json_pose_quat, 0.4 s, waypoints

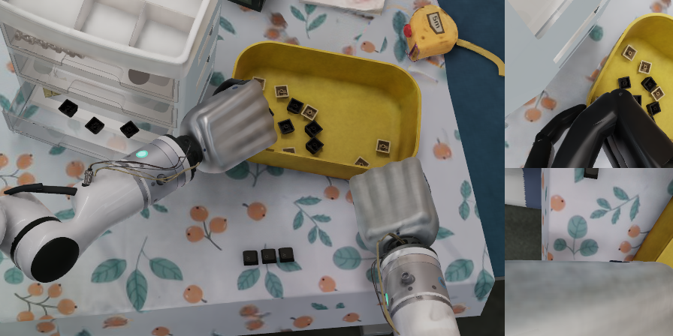R 285 -254 67, 6 -7 -100, 98 18 5, 14, tips -9 99 109, -27 114 136, -27 80 81, -39 88 64, -56 85 55. L 426 -86 48, 38 -7 -92, 29 -94 19, 3, tips 1 100 106, 23 108 136, 24 80 83, 37 88 66, 53 88 56. Camera 2 9 866, 41 -13 -90, -7 -99 11
{"right": {"position": [0.285, -0.254, 0.067], "rotation": [0.045, 0.639, 0.768, -0.005], "gripper": 0.014, "thumb": [-0.009, 0.099, 0.109], "index": [-0.027, 0.114, 0.136], "middle": [-0.027, 0.080, 0.081], "ring": [-0.039, 0.088, 0.064], "little": [-0.056, 0.085, 0.055]}, "left": {"position": [0.426, -0.086, 0.048], "rotation": [0.068, 0.967, 0.162, 0.185], "gripper": 0.003, "thumb": [0.001, 0.100, 0.106], "index": [0.023, 0.108, 0.136], "middle": [0.024, 0.080, 0.083], "ring": [0.037, 0.088, 0.066], "little": [0.053, 0.088, 0.056]}}

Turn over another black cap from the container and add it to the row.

{"right": {"position": [0.278, -0.208, 0.038], "rotation": [-0.076, 0.651, 0.749, 0.096], "gripper": 0.005, "index": [-0.027, 0.115, 0.136]}, "left": {"rotation": [0.068, 0.967, 0.162, 0.186], "gripper": 0.000, "thumb": [0.002, 0.100, 0.106], "index": [0.023, 0.107, 0.136]}}
